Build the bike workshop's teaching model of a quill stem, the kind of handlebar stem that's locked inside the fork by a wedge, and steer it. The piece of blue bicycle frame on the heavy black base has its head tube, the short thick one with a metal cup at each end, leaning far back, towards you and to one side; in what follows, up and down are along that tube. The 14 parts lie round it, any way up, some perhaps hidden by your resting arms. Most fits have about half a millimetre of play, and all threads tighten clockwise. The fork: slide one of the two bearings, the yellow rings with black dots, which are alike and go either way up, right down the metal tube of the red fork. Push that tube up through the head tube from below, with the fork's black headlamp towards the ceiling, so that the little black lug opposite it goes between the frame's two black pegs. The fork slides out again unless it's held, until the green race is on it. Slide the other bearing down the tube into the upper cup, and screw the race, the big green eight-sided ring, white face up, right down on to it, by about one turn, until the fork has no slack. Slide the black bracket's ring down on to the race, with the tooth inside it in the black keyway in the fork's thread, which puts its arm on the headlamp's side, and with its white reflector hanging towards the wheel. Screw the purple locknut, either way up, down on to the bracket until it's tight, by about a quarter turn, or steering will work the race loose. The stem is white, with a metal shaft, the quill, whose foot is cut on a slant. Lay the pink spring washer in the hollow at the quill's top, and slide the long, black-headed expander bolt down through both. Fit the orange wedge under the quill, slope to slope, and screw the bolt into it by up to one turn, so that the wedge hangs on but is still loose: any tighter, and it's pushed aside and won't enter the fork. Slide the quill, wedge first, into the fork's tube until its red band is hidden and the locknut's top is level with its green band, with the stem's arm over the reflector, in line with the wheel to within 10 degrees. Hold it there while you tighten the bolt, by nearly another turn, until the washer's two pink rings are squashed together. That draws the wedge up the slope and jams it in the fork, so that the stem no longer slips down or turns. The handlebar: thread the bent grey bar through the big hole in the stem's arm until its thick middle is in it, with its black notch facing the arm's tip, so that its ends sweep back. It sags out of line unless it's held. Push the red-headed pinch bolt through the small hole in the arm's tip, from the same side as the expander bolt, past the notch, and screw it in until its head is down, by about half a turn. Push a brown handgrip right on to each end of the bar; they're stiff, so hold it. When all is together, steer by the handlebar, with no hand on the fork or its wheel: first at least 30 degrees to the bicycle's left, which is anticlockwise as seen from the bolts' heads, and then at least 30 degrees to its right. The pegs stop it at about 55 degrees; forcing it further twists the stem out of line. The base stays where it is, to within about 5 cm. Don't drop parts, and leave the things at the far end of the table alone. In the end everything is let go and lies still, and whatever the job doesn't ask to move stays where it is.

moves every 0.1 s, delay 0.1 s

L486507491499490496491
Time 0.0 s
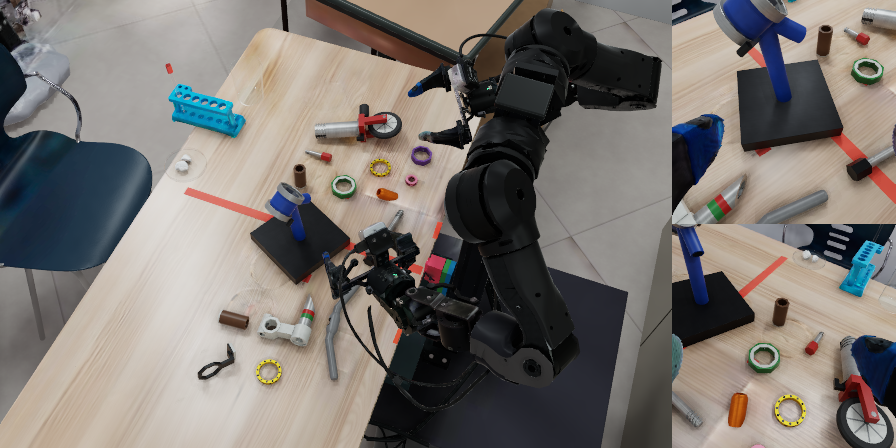C556 R536755484404526489486487598094e627716467 L505763418450532581586505551093e571723348

R499499502 L471513482498480492491
R499499502 L469513480498479492486
L473509483499482494490
L473510483499481494489
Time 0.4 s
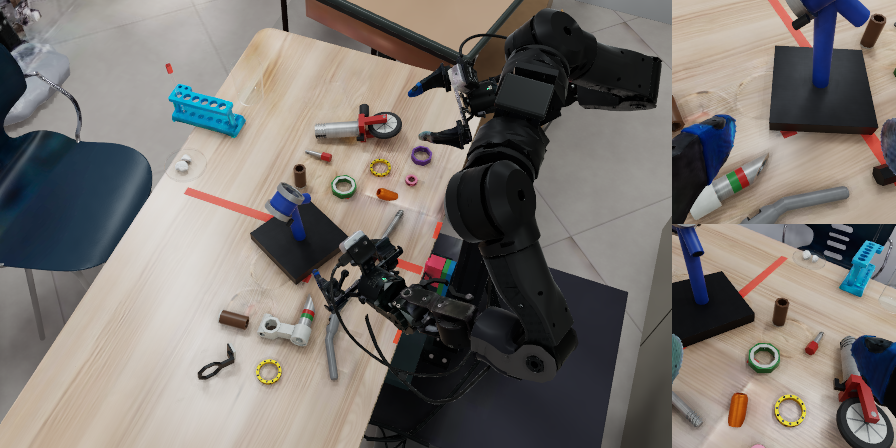C556 R536755484404526489486487598093e627716467 L496768412437540567572497569078e572727352

L470511482498480493493
L469511481498480493490
L469510481499479493493
L469510481499479493490
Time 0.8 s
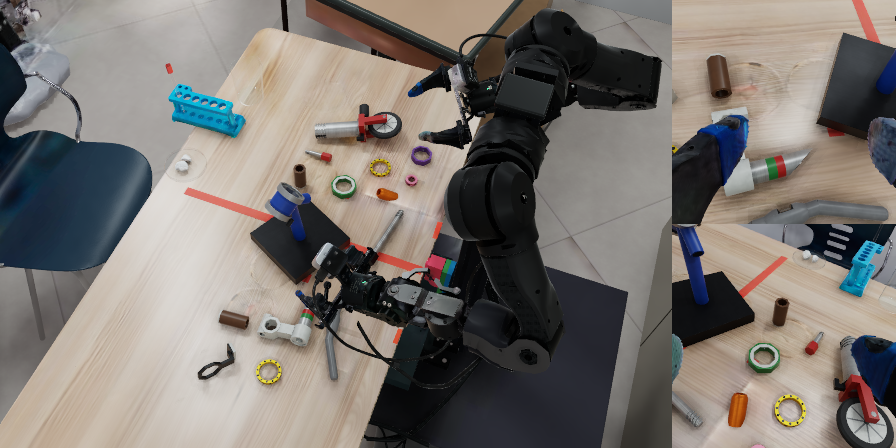C556 R536755484404526489486487598093e627716467 L485774405426549546549492587065e570733358

L469510482499480493493
L469510481499479493490
L470510481499479493493
L472509483498481494488
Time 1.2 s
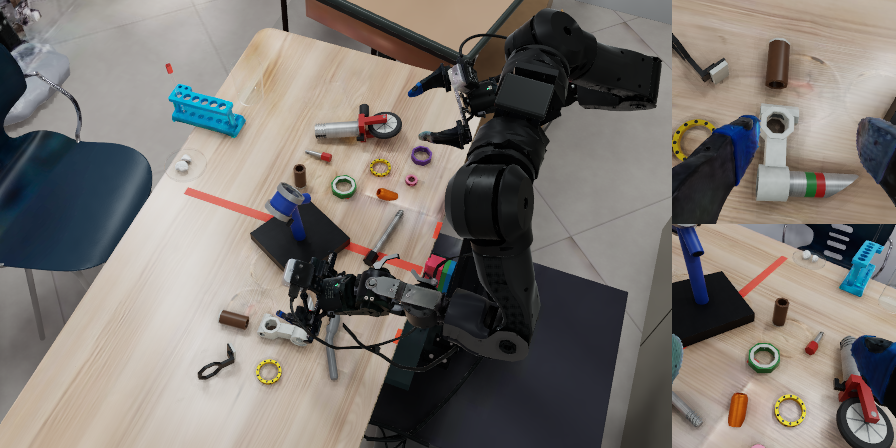C556 R536755484404526489486487598093e627716467 L473780396423561520517489598050e563740367

L474508485498483494490
L475508485499484494486
L475508485499483494490
L469512479499478492495
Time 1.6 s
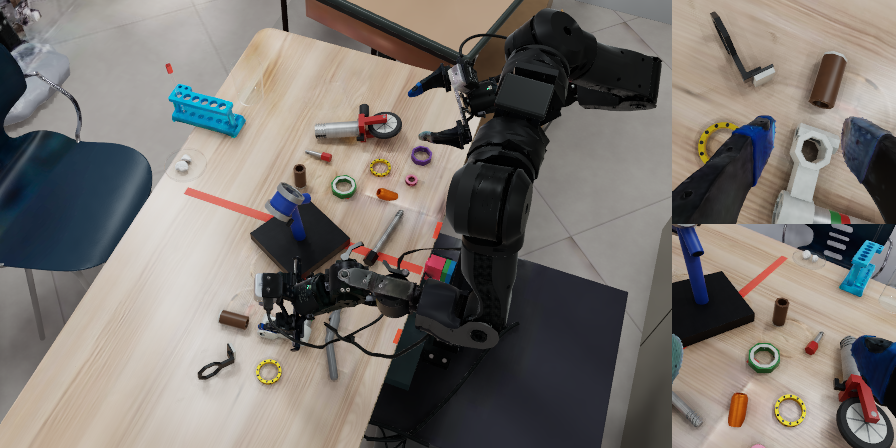C556 R536755484404526489486487598093e627716467 L463784389427569500492492599033e551744374

L463515477499473490500
L459515474498471489500
L460515477498472489500
L476508486499483493500
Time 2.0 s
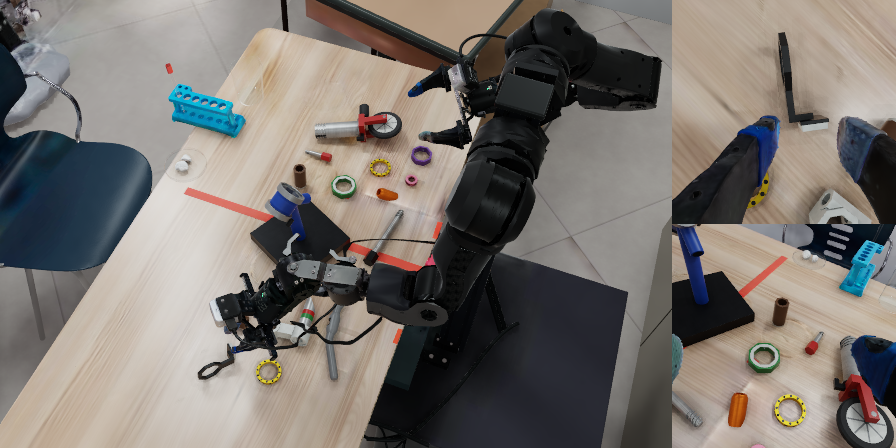C556 R536755484404526489486487598093e627716467 L449792379445579472453500588032e534743383

L491501498501495498500e486494511
L499500499e499500506
hold
hold
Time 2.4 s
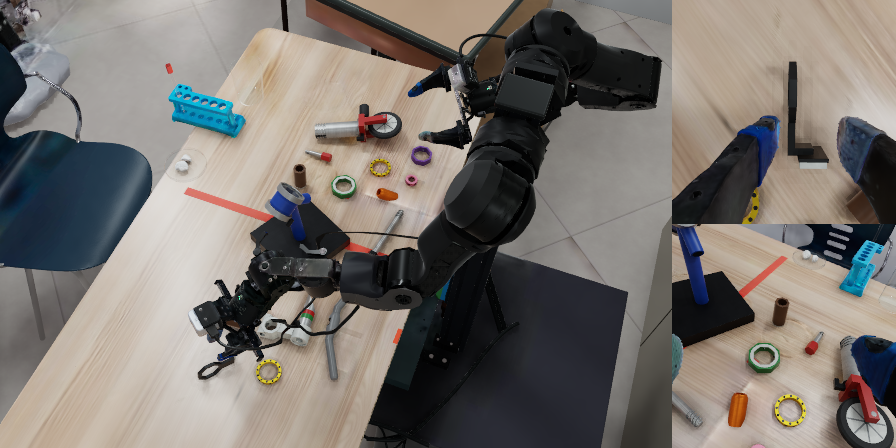C556 R536755484404526489486487598093e627716467 L446792378448580470449499586032e526741387

hold
L499507496
L500513492499500500500
L502516492
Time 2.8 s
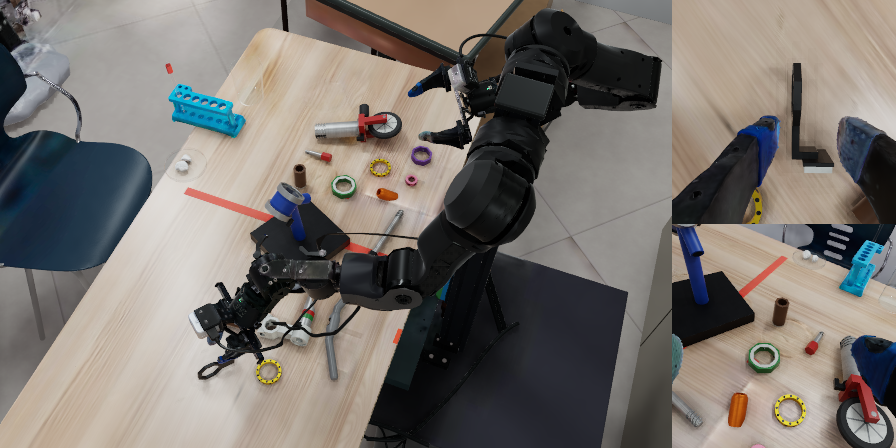C556 R536755484404526489486487598093e627716467 L447795377448580469450500586032e526740387

L499508495
L497505497
L496505496
L496506496e493496506
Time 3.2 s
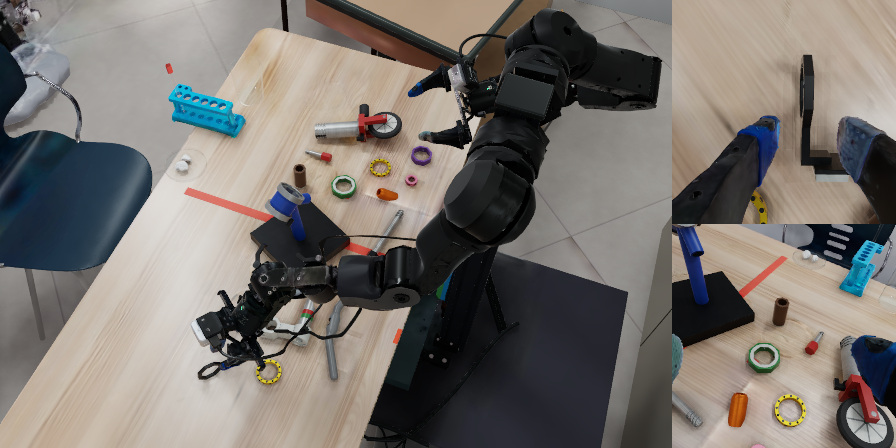C556 R536755484404526489486487598093e627716467 L447799376448580470450500587032e525740388

L496506496e492496506
L497505500
L499506502
L498506500
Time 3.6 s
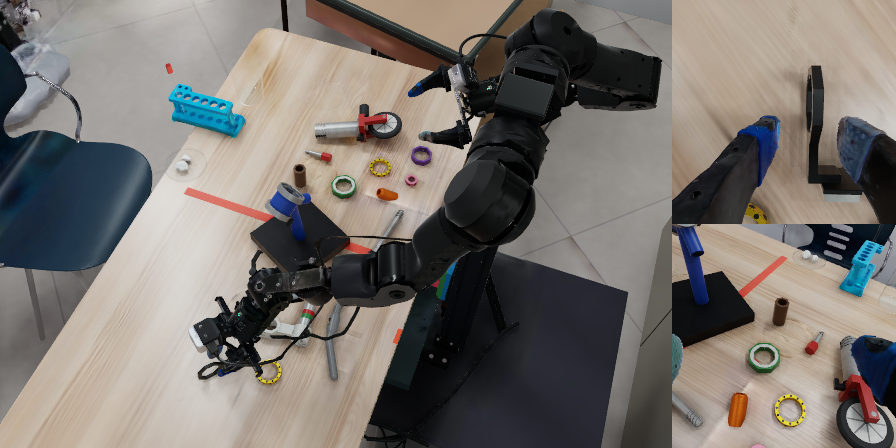C556 R536755484404526489486487598093e627716467 L446801375448580469450501586032e523739389

L498504499
hold
L498499498499499500468
L498498498499499500468
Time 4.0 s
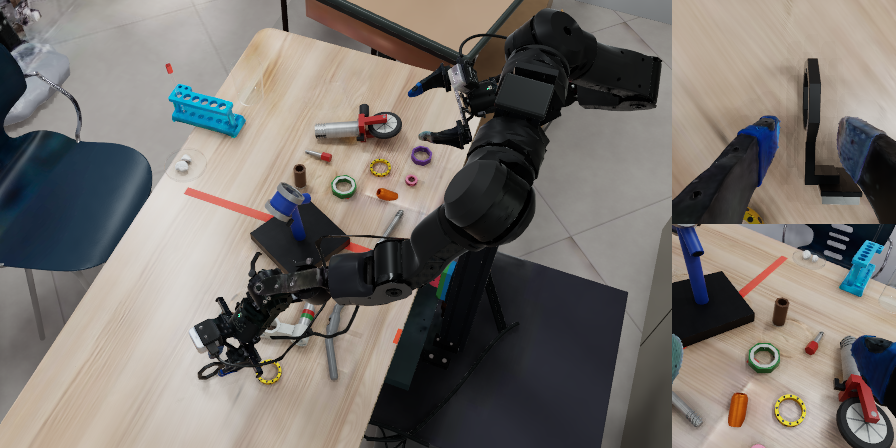C556 R536755484404526489486487598093e627716467 L445803376449580469450501586017e521738389

L498498498500500500483
L499499498500500500495
hold
hold
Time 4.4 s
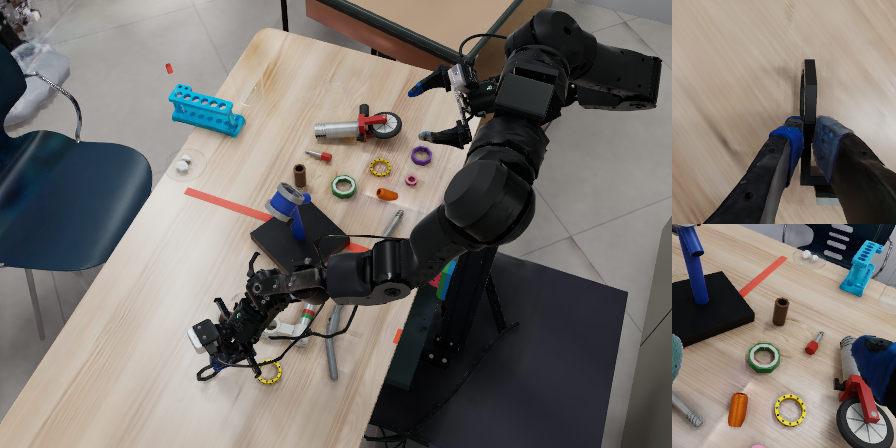C556 R536755484404526489486487598093e627716467 L445802375448580469450501586005e521738389

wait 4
R495499497502498497484 L499482500498501502496
R490498493503497495484 L499466500495503503496
R483492489505494494483 L494464503488508509496
R480491487506493492490e495500523 L496474508483512511496
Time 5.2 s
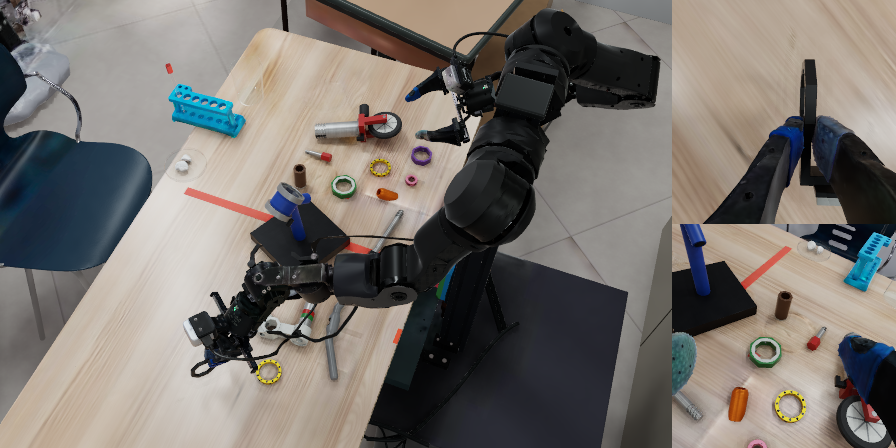C556 R533756482407535487481485597074e627716469 L443790374442573464453506588005e525740388

R486491491504495496495e496497521 L496477514480515512496
R495495494501497500500 L493472516479516514496
L490467521480517515496
L489465524480518515496e512504501
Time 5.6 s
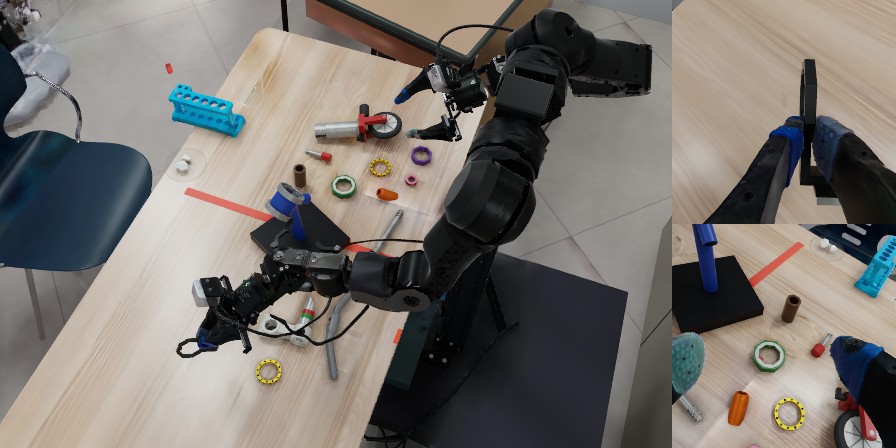C556 R529753480409538484476482595070e626715474 L439778379422548461470526592005e531743387

L488462528481519516496e509503501
L490462532483518515496
L491461536483519515496
Re500496506 L491459537482520516496
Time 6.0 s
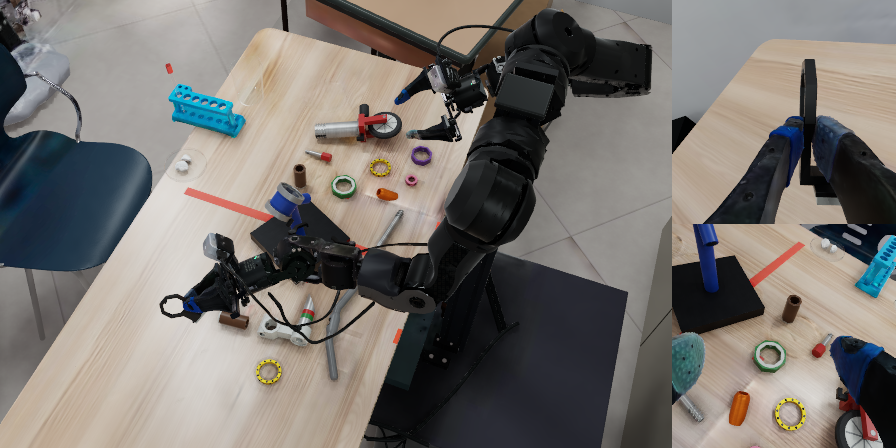C556 R529753480409538484476482595070e626715474 L434762391405518475485545588005e533743386

Re500496506 L494459539483521516496
L497460542484521516496
L501461545484521516496
L503463547485521516496
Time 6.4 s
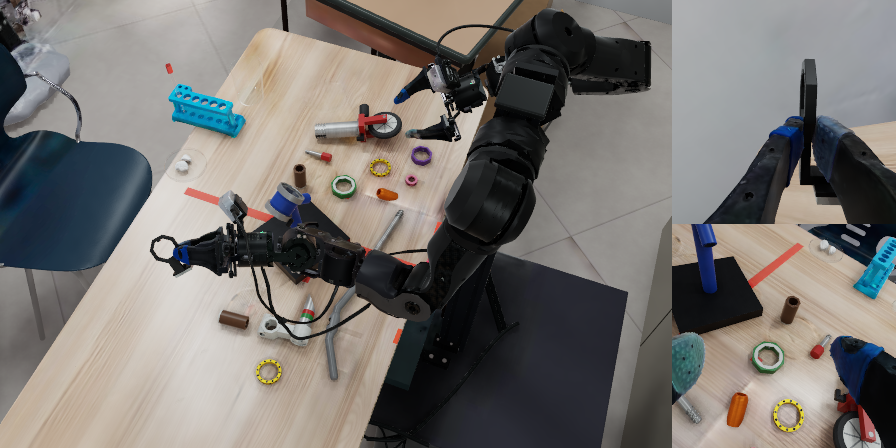C556 R529753480409538484476481595070e626715475 L432745407400492502497564577005e532742382

L506464549486521516496
L509465549486521515496
L514468551486522515496
L517470551487523516496
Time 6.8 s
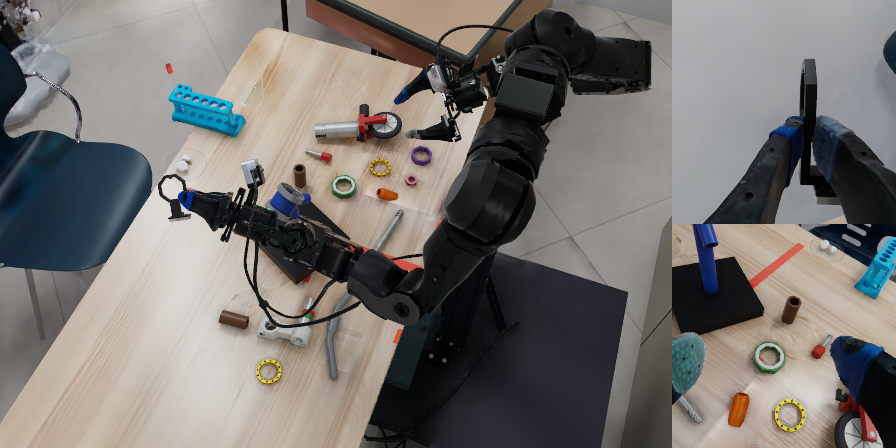C556 R529753480409538484476482595070e626715475 L436731427410474536502579562005e528740379

L521475551487523515496
L524479550487522515496
L528484550487523515496
L531487550487524514496
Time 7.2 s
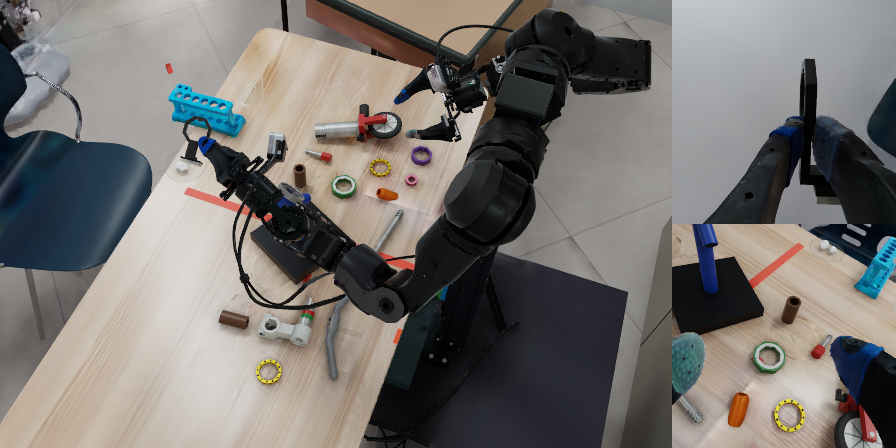C556 R529753480409538484476482595070e626715476 L446721448435466568501589546005e522737379

L535493547486524514496
L538496545487524515496
L541503542487524514496
L542507540487524513496
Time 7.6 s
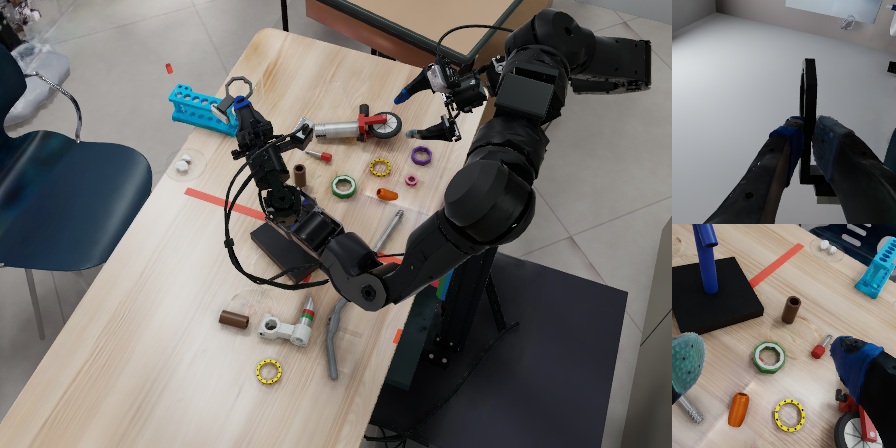C556 R529753480409538484476482595070e626715476 L459720464465470589495595530005e517734380

L546512537487525514496
L547515534487525514496
L547520528486524513496
L548522524487524514496
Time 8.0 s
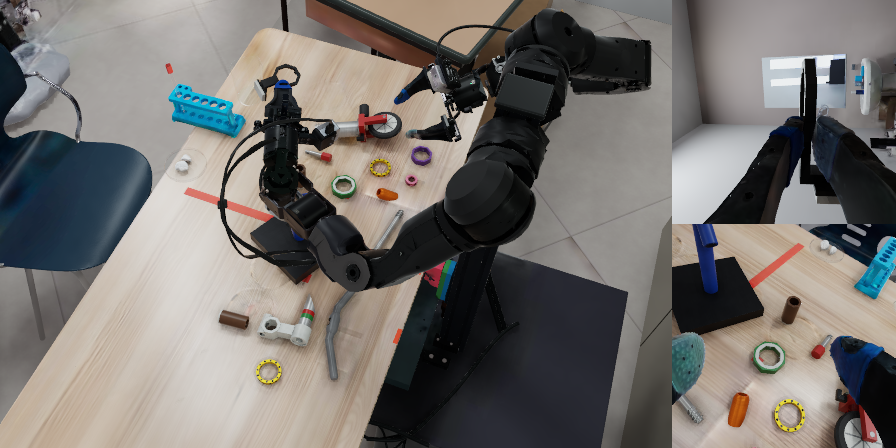C556 R529753480409538484476482595070e626715476 L480726479509489599482597513005e511729386

L547527517487524514496
L547529513486524513496
L544531507485524514496
L543532504486524514496
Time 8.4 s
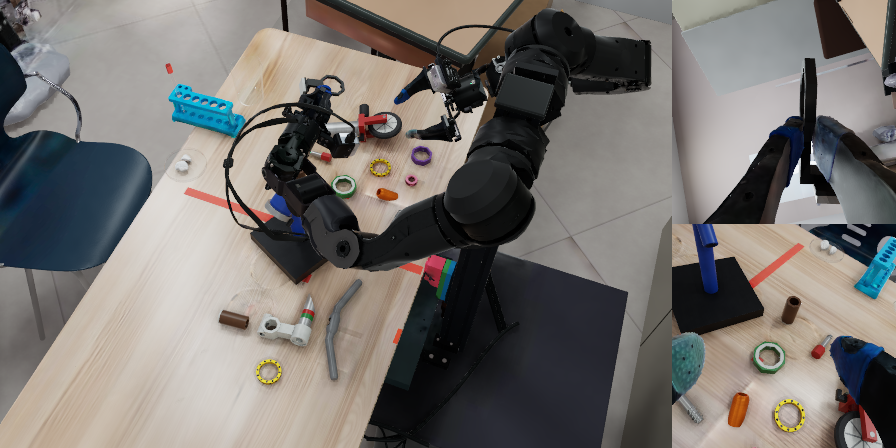C556 R529753480409538484476482595070e626715476 L499738484542514590464593502005e508726392

L539533498485523515496
L537533493485522515496
L532527488485522516496
L528524485485522517496
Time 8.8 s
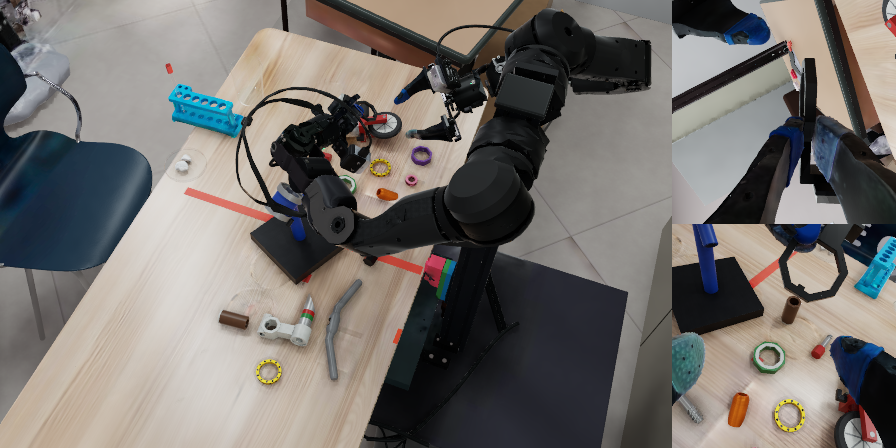C556 R529753480409538484476482595070e626715476 L512751482560540570447585497005e506723397

L516512492492513510496
L508502499498504503496
L503500500
L503500500
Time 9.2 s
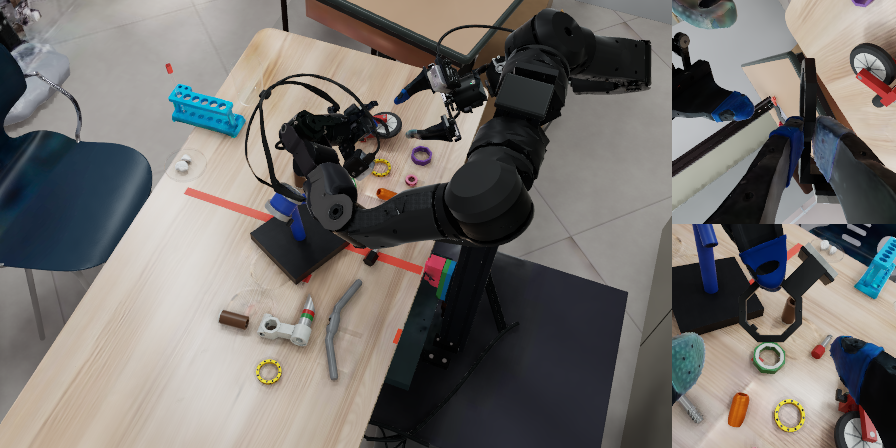C556 R529753480409538484476482595070e626715476 L518755478564554555437577498005e505720399

hold
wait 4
R493504499500501499500
R488507497500502498500
R486506497
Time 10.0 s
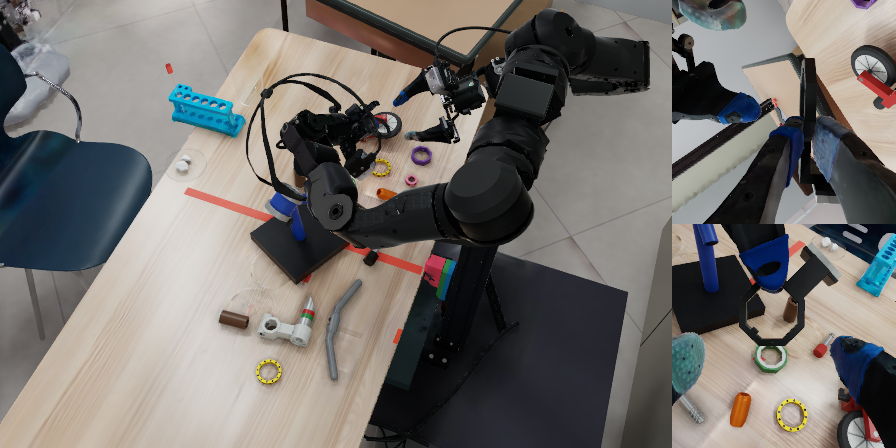C556 R527755479409539485477482596070e625716476 L518755478564554555437577498005e505720399

R492504499
R493504501
R493505500
R492504500
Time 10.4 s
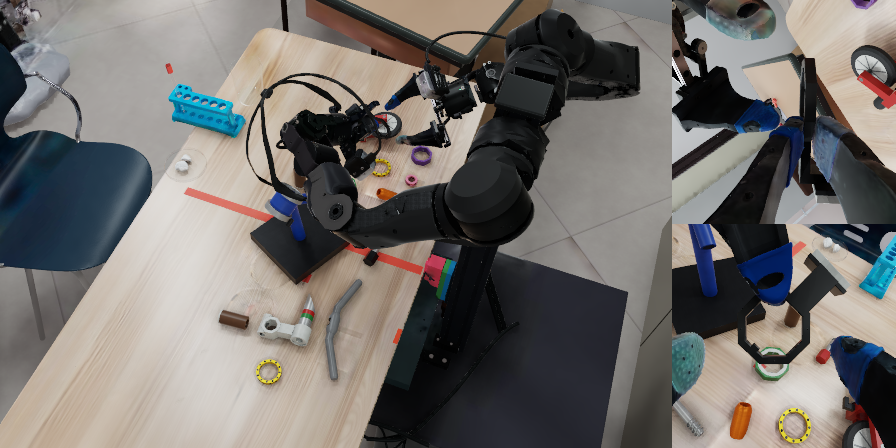C556 R524756478409539485477483596070e622719477 L518755478564554555437577498005e505720399

R493504500
R495503501
R495503501
R494503501
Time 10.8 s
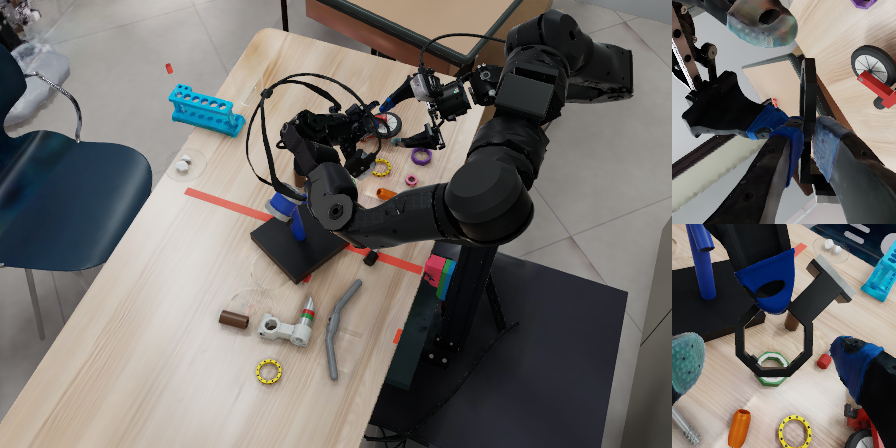C556 R522757478409539485476483596070e621722477 L518755478564554555437577498005e505720399

R495502501
R497502501
R499502501500501499460
R500501501500501499460
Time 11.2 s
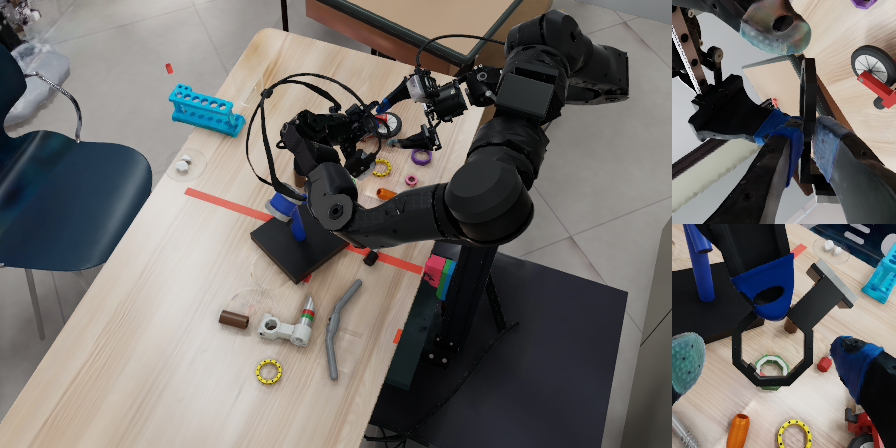C556 R521758478409540485477483596055e619723477 L518755478564554555437577498005e505720399

R500500501500501500460
R500501501500500500460
R499500501500500500460
R499500500500500500460
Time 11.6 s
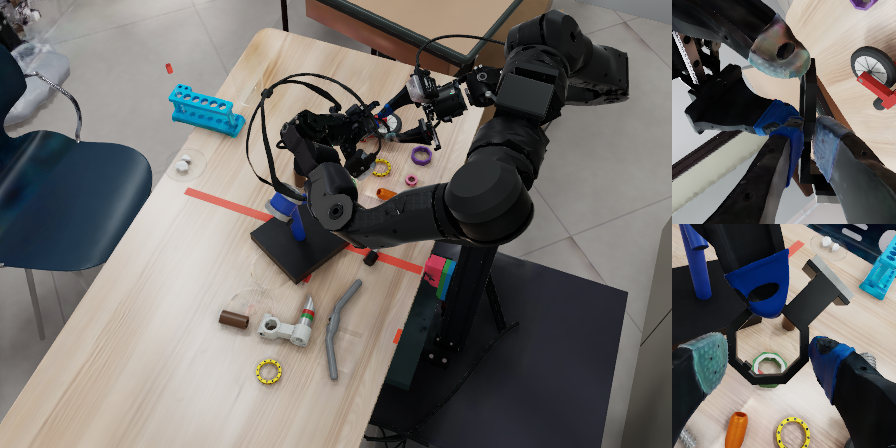C556 R520758478409540486477482596045e619723477 L518755478564554555436577498005e505720399

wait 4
L500500500500500500520
L500500500500500500520
L500500500500500500513
hold
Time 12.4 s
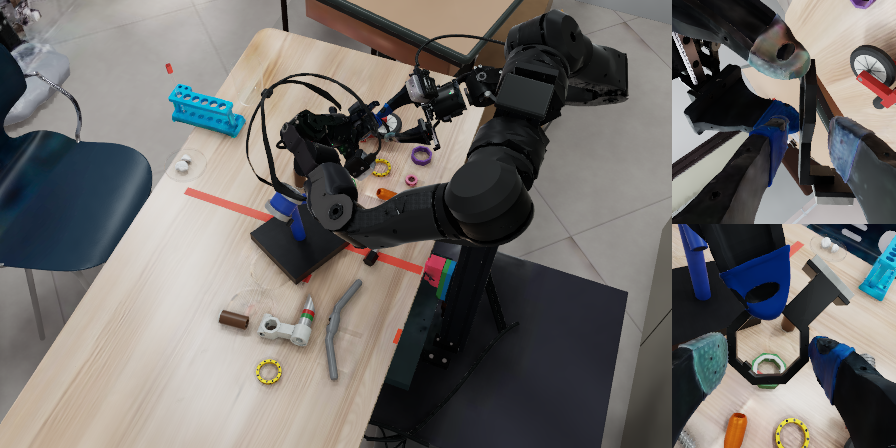C556 R520758478409540486477482596045e619723477 L518755478564554555436577498023e505720399

hold
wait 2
L493494494
L487489488
L479483483
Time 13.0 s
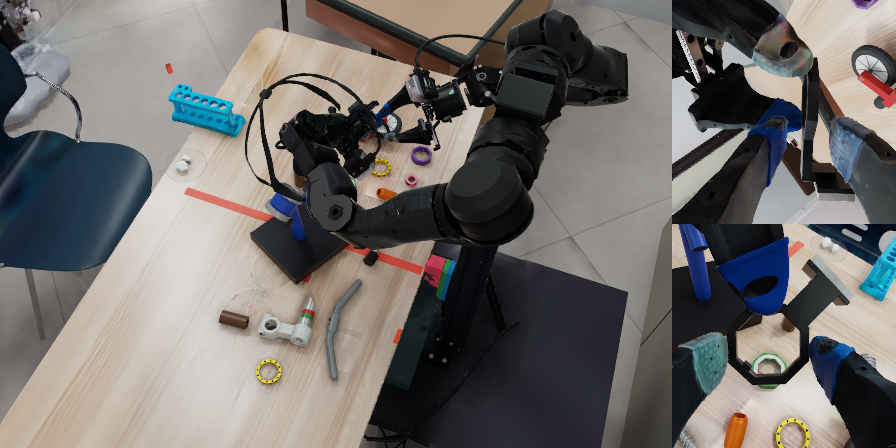C556 R520758478409540486477482596045e619723477 L517754477564554555437577498024e504720398

L476481481
L484487488
L493495496
L500499500
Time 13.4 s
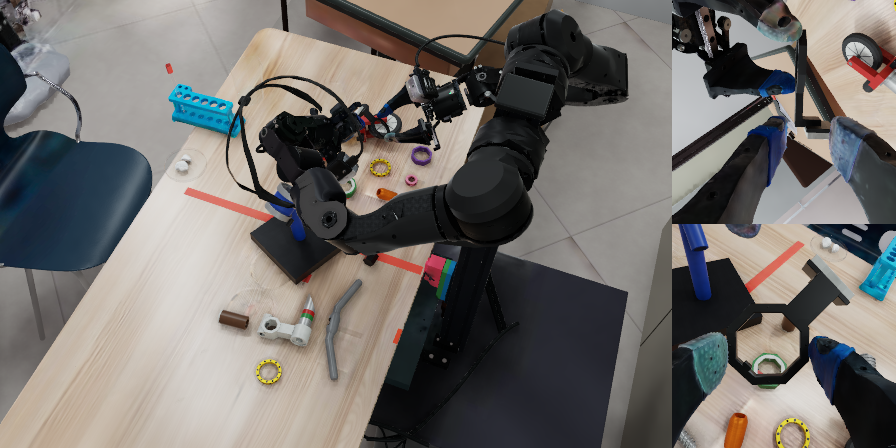C556 R520758478409540486477482596045e620723477 L510749472563554556436577497024e502718391

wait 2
R513513514501503496490 L502497483508494492500
R525526528502506493490 L504493466516487484500
R533535536503508490490 L502501460516484483506
R533535536504507490490 L503502466515485484506
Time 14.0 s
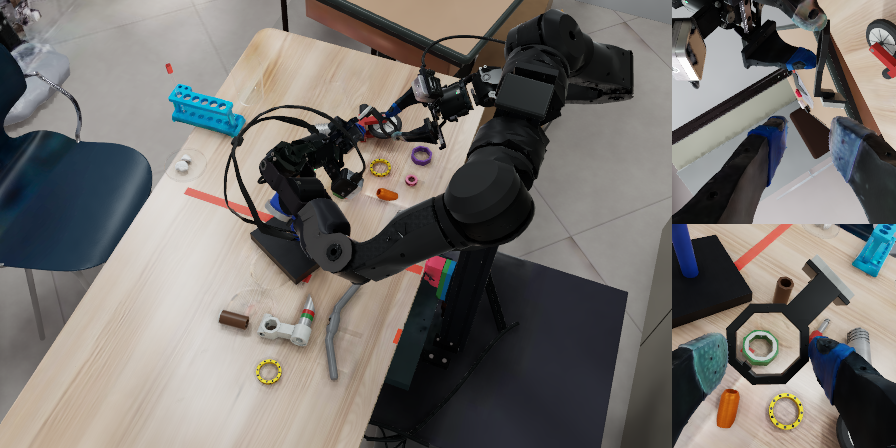C556 R528765486412546493483483597045e621721477 L510747461561533572449586503026e507722379

R532534536504507490490 L502501472515485484506
R532533536503507490490 L499504471514483484500
R532533536503507491490 L499506473513483484505
R532533536504507491490 L498508474512483484500
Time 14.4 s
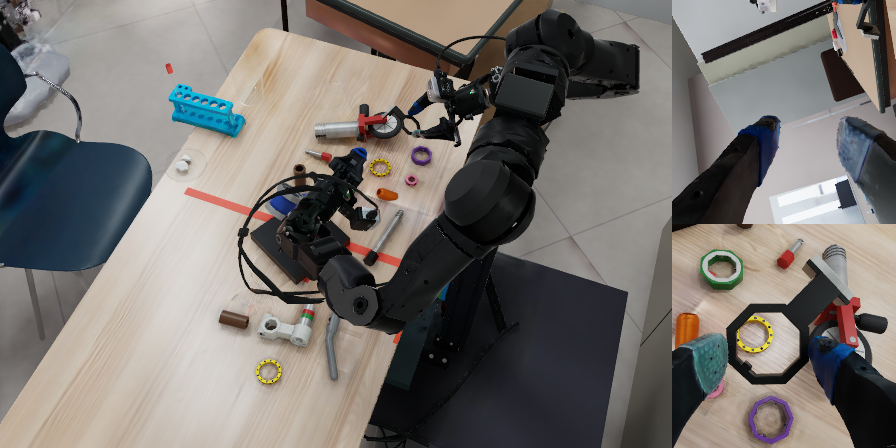C556 R539777498417556501489481598045e622719478 L510746452548505587465593513033e516728365

R532533536504508490490 L496508476512482483505e535514484
R530531537503508491490 L496510477511482483500e543520490
R530531536503507492490 L495511478511481483500
R531532535503506491490 L496510480511481483500
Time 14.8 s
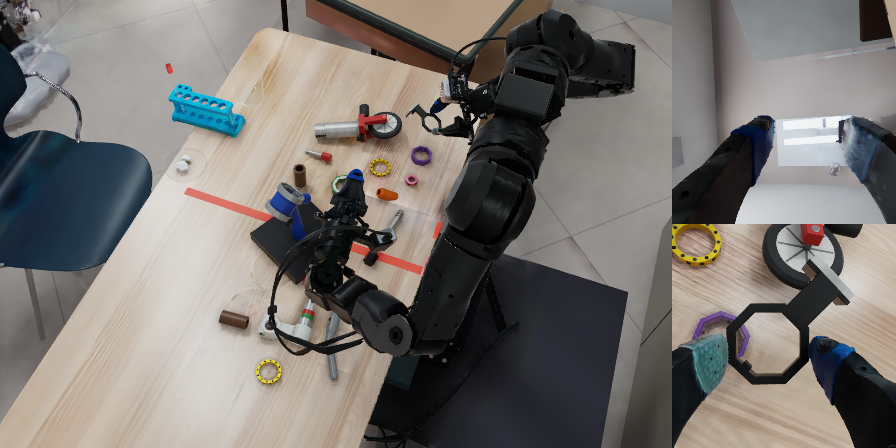C556 R553792514427567514498477597045e620721480 L507748442519478596484595526038e533734360

R520532523502504494490 L494511480511480482506
R509531513502502497490 L494512480511480482506
R502519505 L494513481510480483506
R501507502 L493513481509480483500
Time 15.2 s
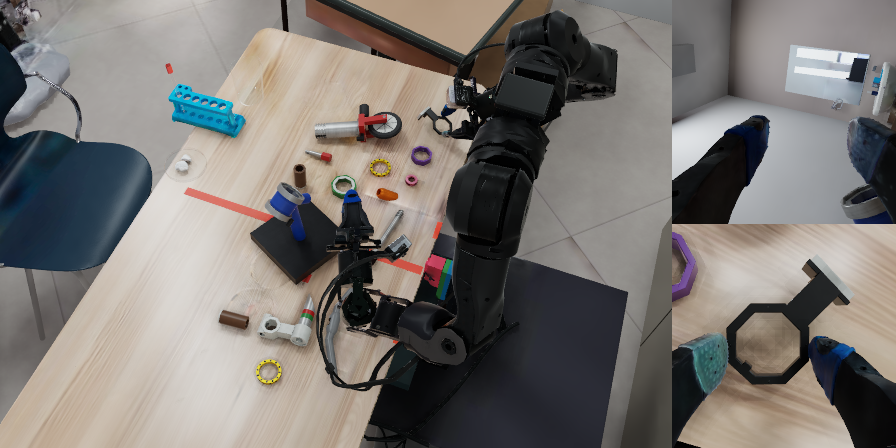C556 R559804519432572517499476597045e615725482 L504752434485462591497592538045e550740364

L493513482509480482500
L493513482510481482500
L493514482510481482506
L492514482509481483506e528500523
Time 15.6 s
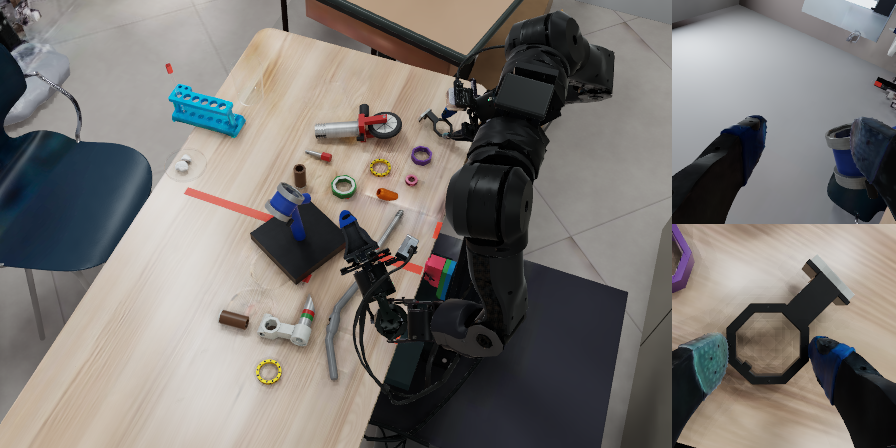C556 R559804520432571517500476597045e615726482 L502755428456457579506586550048e561741369

L492515483508481482506e528499525
L491515483509480482500
L492515483509481482500
L492514483509482482500
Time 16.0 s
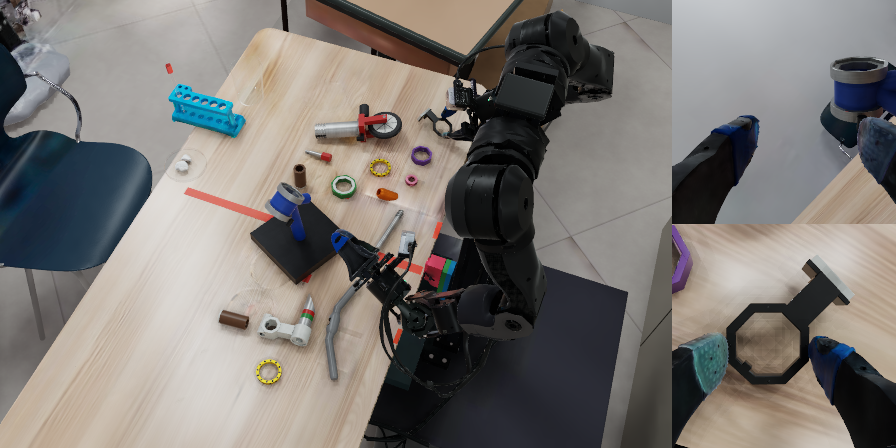C556 R559804520432571518500476597045e615726482 L497762420424465554511576564055e571741378

L492515482510481481500
L490516481511480480500
L490515482511481481506
L491514483510482482506
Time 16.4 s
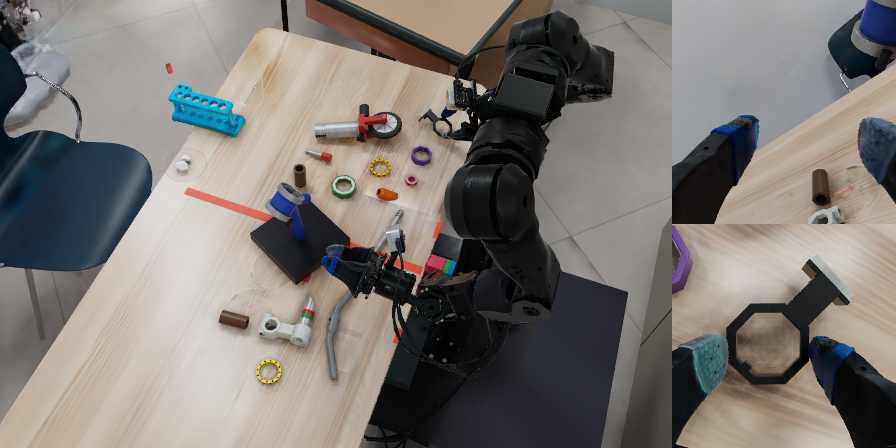C556 R559804520432571518500476597045e615726482 L492768412405483526511562578058e577739383

L491515483510483482506
L490514482511483482500e502499499
L490514483511484483500e498501496
L490513486510486484500
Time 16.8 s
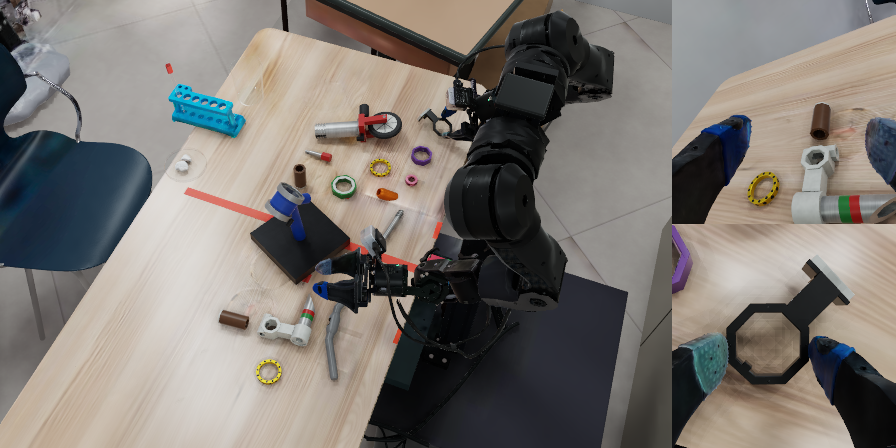C556 R559804520432571518500476597045e615726482 L488776404400508500504547588063e578738386

L488514483511485482500
L486513482513483482500
L484513479514483482500e483509496
L483515479514483481500e478511493
